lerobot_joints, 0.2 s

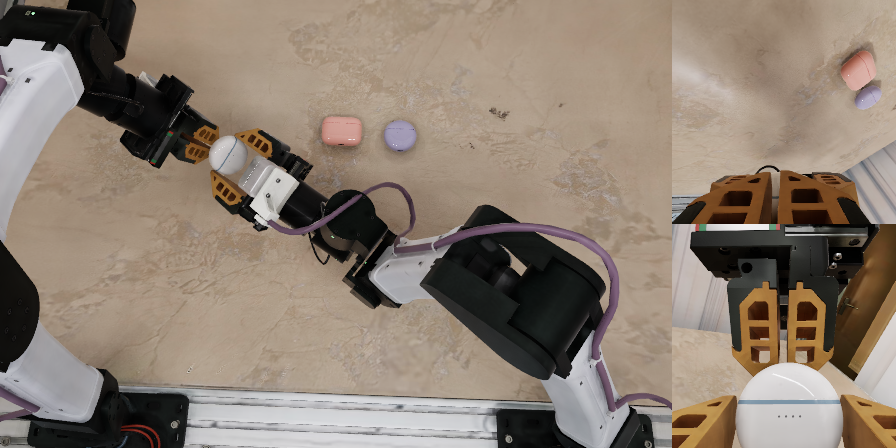R joints 54 127 57 78 -3 -22, 319 154 141, 53 84 12, 76 -53 37, 49. L joints -4 103 86 -70 35 -56, 334 184 143, 0 -56 -83, 77 -53 36, 0. Camera 18 16 802, 31 0 -95, 4 -100 1
{"right_j1.pos": 54.1, "right_j2.pos": 127.2, "right_j3.pos": 56.7, "right_j4.pos": 77.6, "right_j5.pos": -3.4, "right_j6.pos": -21.8, "right_grip.pos": 53, "left_j1.pos": -4.1, "left_j2.pos": 103.0, "left_j3.pos": 85.7, "left_j4.pos": -70.0, "left_j5.pos": 34.6, "left_j6.pos": -56.4, "left_grip.pos": 0}

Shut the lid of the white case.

{"right_j1.pos": 54.2, "right_j2.pos": 127.1, "right_j3.pos": 56.8, "right_j4.pos": 77.4, "right_j5.pos": -3.5, "right_j6.pos": -22.0, "right_grip.pos": 45, "left_j1.pos": -4.6, "left_j2.pos": 101.1, "left_j3.pos": 86.4, "left_j4.pos": -72.3, "left_j5.pos": 34.8, "left_j6.pos": -57.5, "left_grip.pos": 0}
